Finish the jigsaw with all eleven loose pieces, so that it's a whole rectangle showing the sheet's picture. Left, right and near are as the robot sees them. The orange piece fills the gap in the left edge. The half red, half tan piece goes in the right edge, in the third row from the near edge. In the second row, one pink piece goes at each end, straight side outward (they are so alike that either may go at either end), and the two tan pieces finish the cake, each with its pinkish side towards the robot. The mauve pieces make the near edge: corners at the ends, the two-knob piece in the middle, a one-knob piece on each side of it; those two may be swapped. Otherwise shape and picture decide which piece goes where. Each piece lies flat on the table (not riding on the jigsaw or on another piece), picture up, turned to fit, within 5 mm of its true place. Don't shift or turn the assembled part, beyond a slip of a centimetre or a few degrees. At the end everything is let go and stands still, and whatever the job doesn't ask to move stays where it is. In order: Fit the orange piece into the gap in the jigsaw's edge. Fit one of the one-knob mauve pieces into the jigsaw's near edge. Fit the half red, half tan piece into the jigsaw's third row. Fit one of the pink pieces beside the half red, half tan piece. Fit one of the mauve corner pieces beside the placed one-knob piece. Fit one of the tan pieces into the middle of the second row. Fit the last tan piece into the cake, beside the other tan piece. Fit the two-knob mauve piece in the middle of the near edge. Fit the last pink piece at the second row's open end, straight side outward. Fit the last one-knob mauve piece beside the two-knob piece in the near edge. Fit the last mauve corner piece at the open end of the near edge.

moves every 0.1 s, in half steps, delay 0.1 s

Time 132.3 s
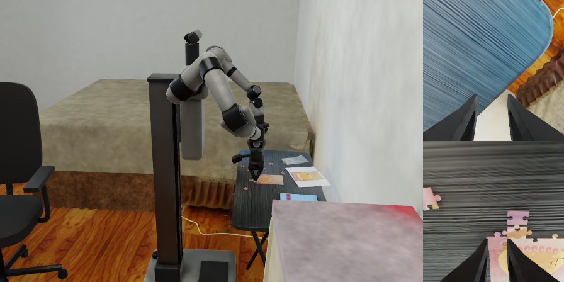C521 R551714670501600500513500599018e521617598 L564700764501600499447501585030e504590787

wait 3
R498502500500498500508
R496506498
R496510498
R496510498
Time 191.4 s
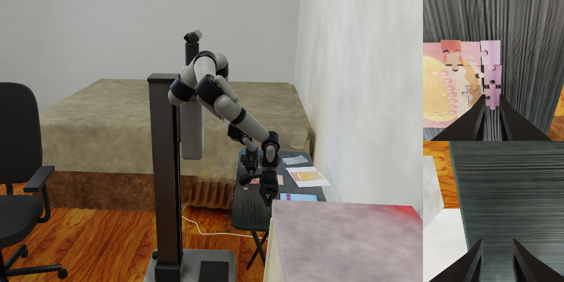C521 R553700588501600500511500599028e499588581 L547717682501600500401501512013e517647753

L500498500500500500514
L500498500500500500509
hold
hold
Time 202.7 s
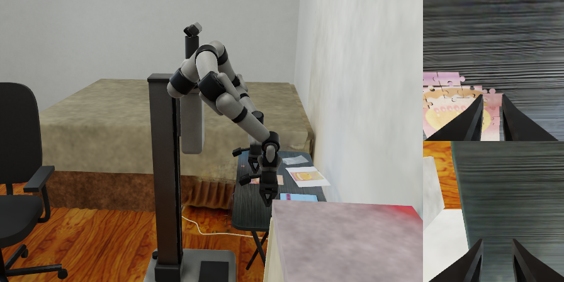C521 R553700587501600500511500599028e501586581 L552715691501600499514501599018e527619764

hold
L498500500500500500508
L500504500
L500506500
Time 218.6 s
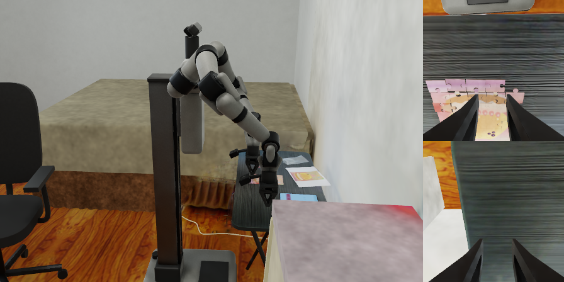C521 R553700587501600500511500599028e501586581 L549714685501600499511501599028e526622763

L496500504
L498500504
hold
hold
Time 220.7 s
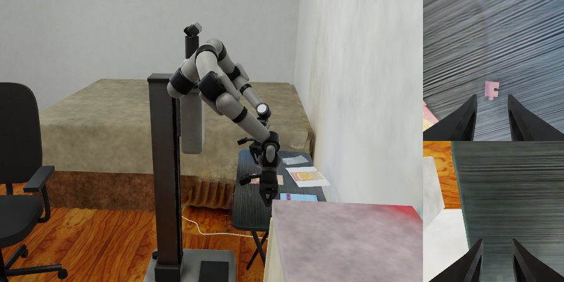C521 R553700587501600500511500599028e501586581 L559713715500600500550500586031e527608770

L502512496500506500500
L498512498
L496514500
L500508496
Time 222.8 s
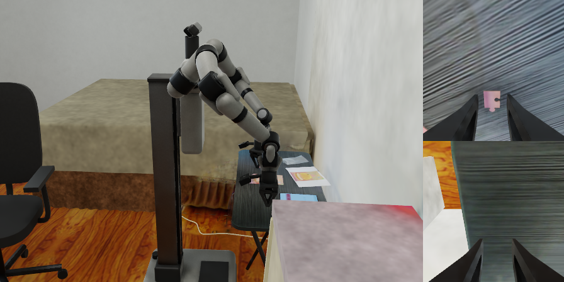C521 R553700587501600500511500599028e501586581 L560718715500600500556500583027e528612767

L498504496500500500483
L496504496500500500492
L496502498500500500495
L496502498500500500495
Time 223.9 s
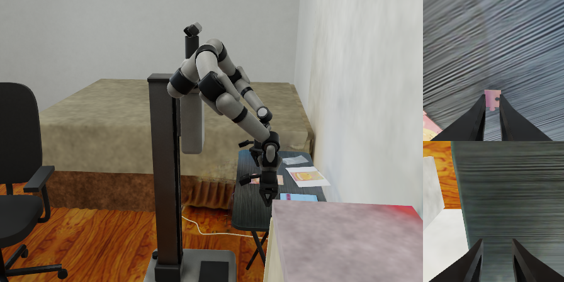C521 R553700587501600500511500599028e501586581 L560715713500600499555501583014e528611767

L498494506
L496496506
L496496506
L496496506
L496496502
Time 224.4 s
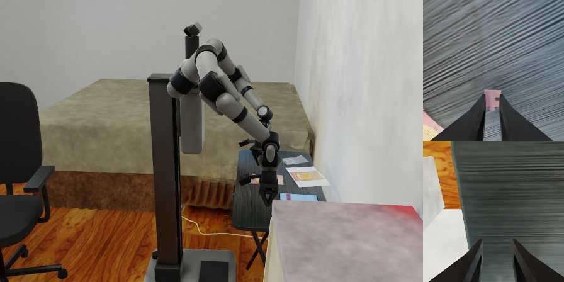C521 R553700587501600500511500599028e501586581 L560715714501600500555500583014e528610768

L498496502
L500496500
hold
hold
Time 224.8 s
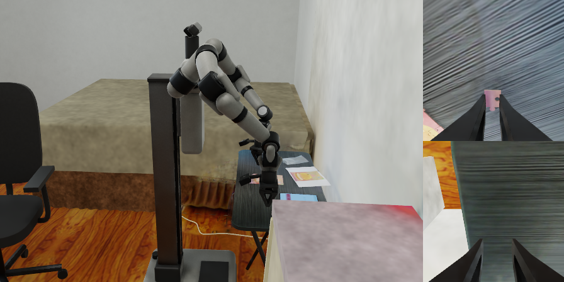C521 R553700587501600500511500599028e501586581 L560714714500600500555500583013e528609768

hold
L496490492500516500490
L491484485500532500490
L490482467498538498490
L489482457498538498490
L485490453498538500490
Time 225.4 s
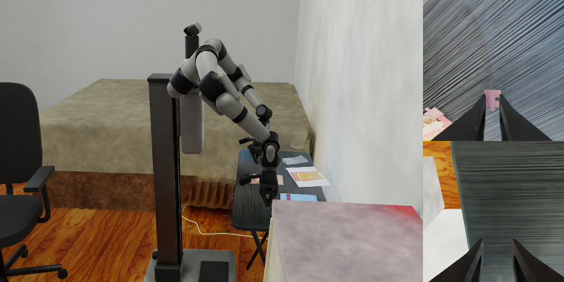C521 R553700587501600500511500599028e501586581 L557712711500600501571499571013e530609766

L485496455498538500490
L485496455498540498490
L485496455498540498490
L487496453498538500490
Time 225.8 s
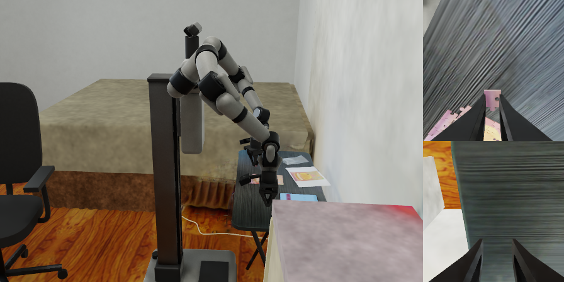C521 R553700587501600500511500599028e501586581 L554712705500600501586500552013e532610762

L487496453498538500490
L489496457498538498490e535472450
L492496464500534498490e535462448
L506492468498522496490
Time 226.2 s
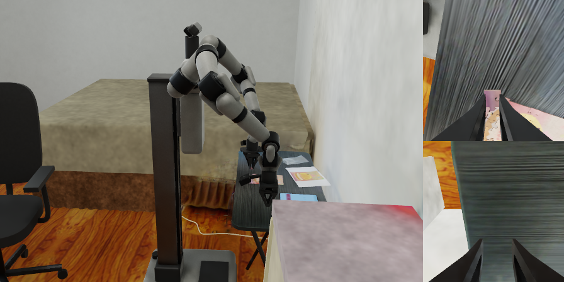C521 R553700587501600500511500599028e501586581 L548712697498600501597501524013e538607754

L510490465496526496490
L501498476498534498490e523466455
L499500484498522500490e520464459
L513496481496522498490
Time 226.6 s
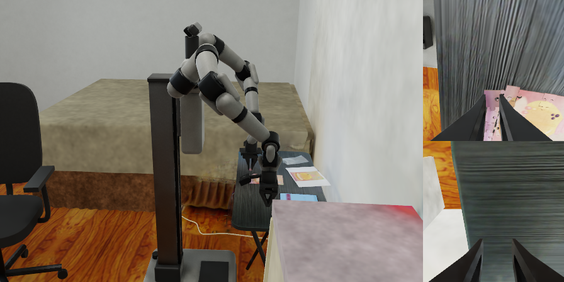C521 R553700587501600500511500599028e501586581 L547712693499600501600501506013e542603747

L511500487496532498490
L502508494498524500490e512474463
L503510488498508500490e510484467
L511508485
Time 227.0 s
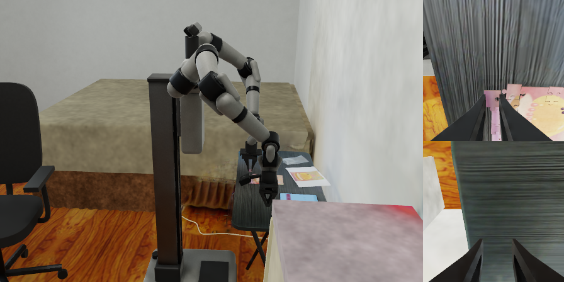C521 R553700587501600500511500599028e501586581 L547713693499600501600501490013e544598740

L505512490
L500508494
L498504492e503490486
L497500490e503488486
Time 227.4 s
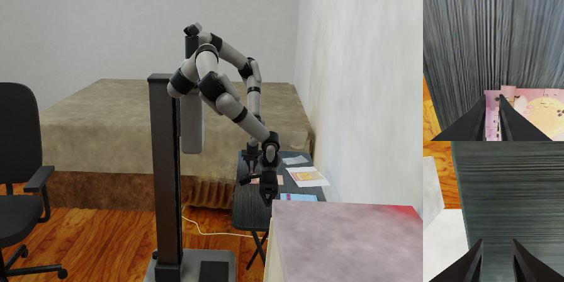C521 R553700587501600500511500599028e501586581 L548715692499600501600501490013e545598738

L505498490
L507498490
L503498490
L504498492
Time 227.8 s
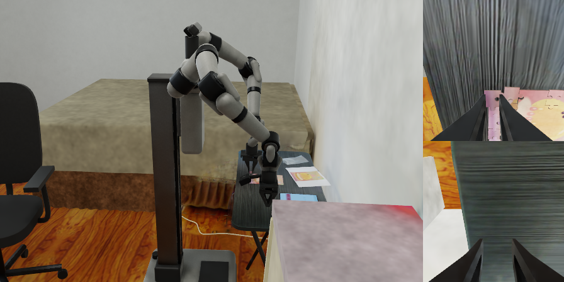C521 R553700587501600500511500599028e501586581 L547715692499600501599501490013e545597736

L504498494
L502498496
hold
hold
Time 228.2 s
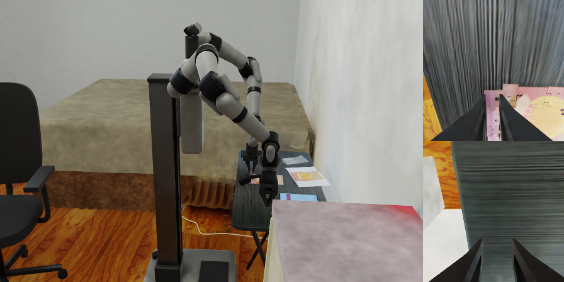C521 R553700587501600500511500599028e501586581 L548715691500600500599501490013e545597736

hold
L502500496500500500508
L502504496
L502506498
L498508500e504484472
L498506500e506480468
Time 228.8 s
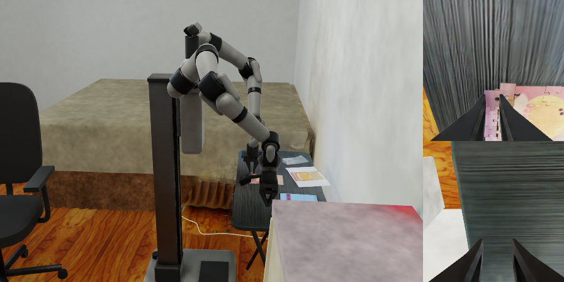C521 R553700587501600500511500599028e501586581 L548716690499600500600501490014e545597735

L502502502
L506500502
L500502506
L498500506
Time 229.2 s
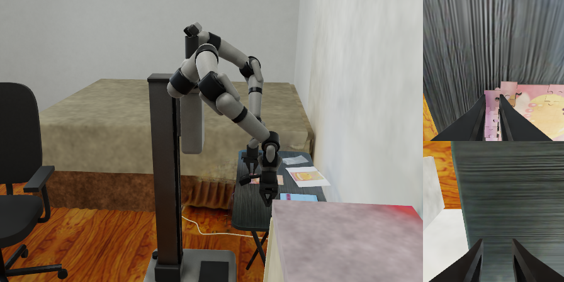C521 R553700587501600500511500599028e501586581 L548716690500600500599500490014e546595731

L498500506e502490492
L498500506e502490492
L502500506
L502500504
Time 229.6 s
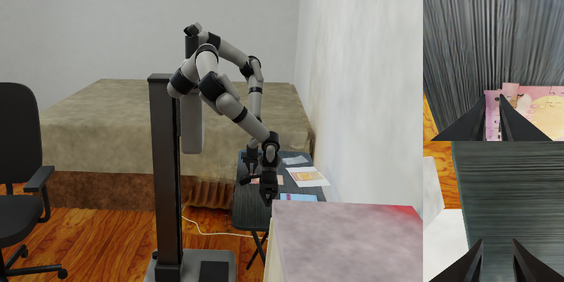C521 R553700587501600500511500599028e501586581 L548717690499600500599501490014e546595730

L500500504
hold
hold
hold
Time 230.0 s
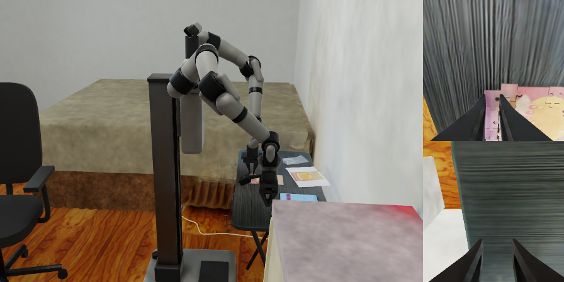C521 R553700587501600500511500599028e501586581 L548717690500600500599500490014e546595730

hold
hold
hold
L500498502
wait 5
L500500502
L500500504
hold
hold
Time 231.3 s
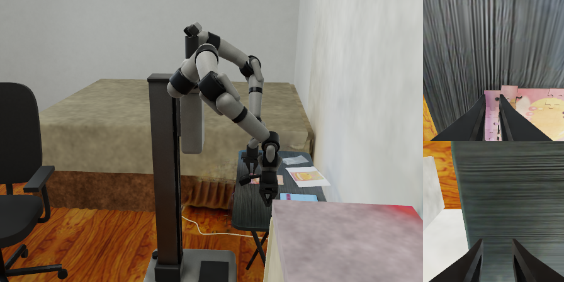C521 R553700587501600500511500599028e501586581 L548717691500600500599500490014e546594730

hold
hold
L500500500498502500514
L498500500500502500509
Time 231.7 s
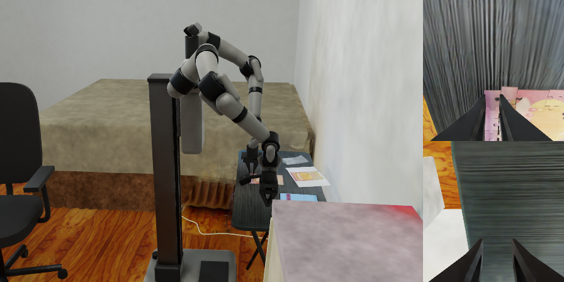C521 R553700587501600500511500599028e501586581 L548717691500600500599500490016e546594730

hold
hold
hold
hold
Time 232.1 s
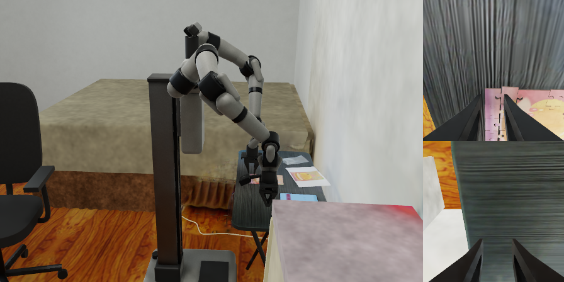C521 R553700587501600500511500599028e501586581 L548717691500600500599500490023e546594730

hold
L500486500
L502474500
L502478500
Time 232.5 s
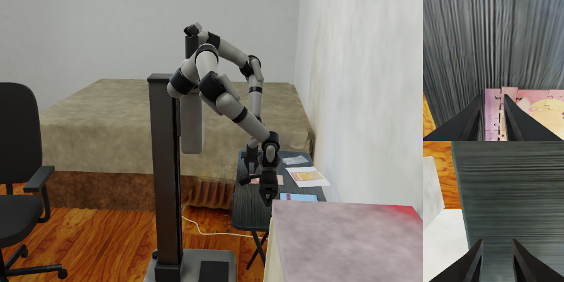C521 R553700587501600500511500599028e501586581 L548716691500600500599500489023e546594730

L504490504
hold
hold
hold
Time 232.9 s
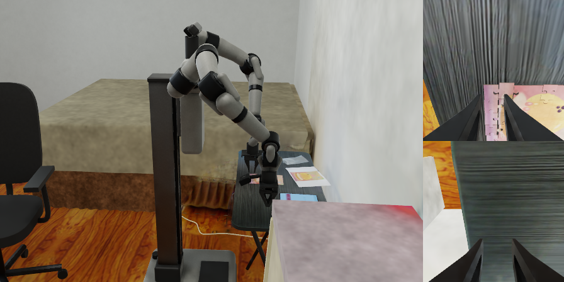C521 R553700587501600500511500599028e501586581 L548714692501600500599500488023e546592731

hold
hold
hold
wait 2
L514456503500500500540
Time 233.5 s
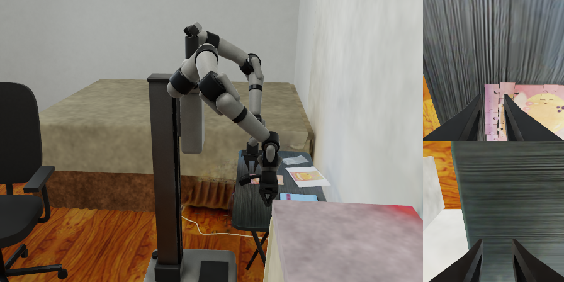C521 R553700587501600500511500599028e501586581 L548714691500600500599500489023e546590731

L528414506498500500540
L547392511500498498540
L549394515500498496534
L527436508500500498522
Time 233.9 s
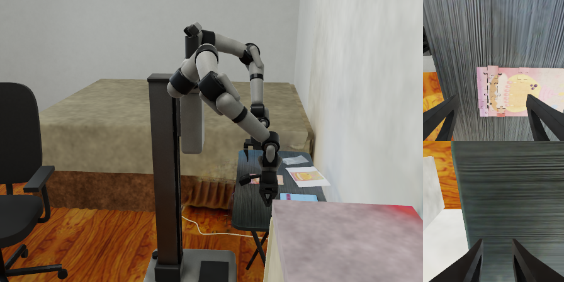C521 R553700587501600500511500599028e501586581 L553698693500600500599500489075e545579733

L512476503500500498509e494474494
L496502500
L496504498
hold
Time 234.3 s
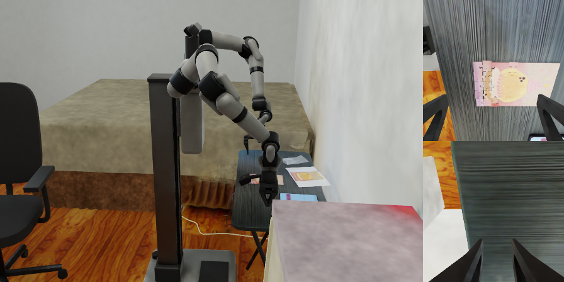C521 R553700587501600500511500599028e501586581 L555693693500600500599500490090e543573734

hold
hold
hold
hold
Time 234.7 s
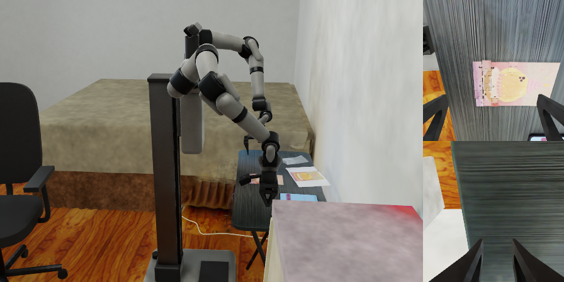C521 R553700587501600500511500599028e501586581 L555693693500600500599500490090e543573733

hold
hold
hold
hold
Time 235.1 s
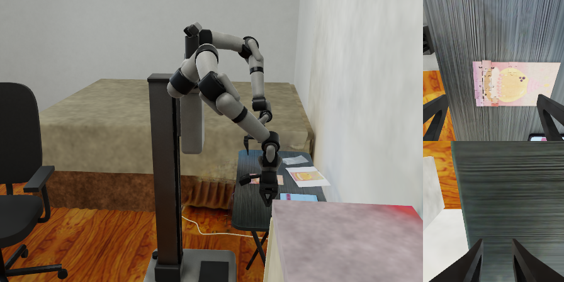C521 R553700587501600500511500599028e501586581 L555693693500600500599500489090e543573733

hold
hold
hold
hold
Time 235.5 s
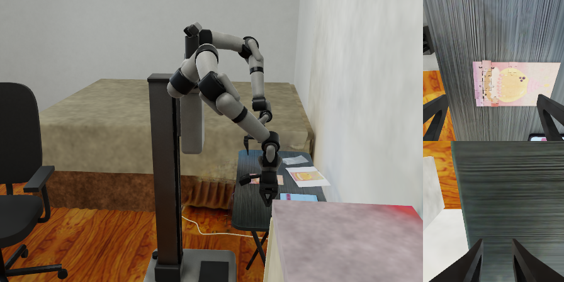C521 R553700587501600500511500599028e501586581 L555693693500600500599500489090e543573733

hold
hold
hold
hold
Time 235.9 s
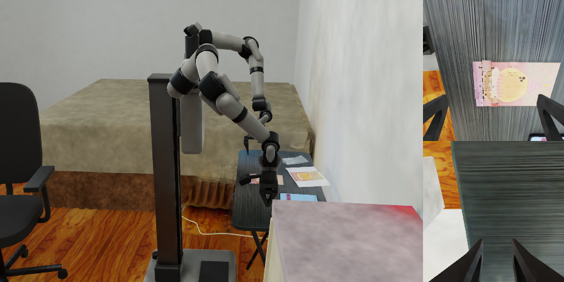C521 R553700587501600500511500599028e501586581 L555693693500600500599500489090e543573733

done
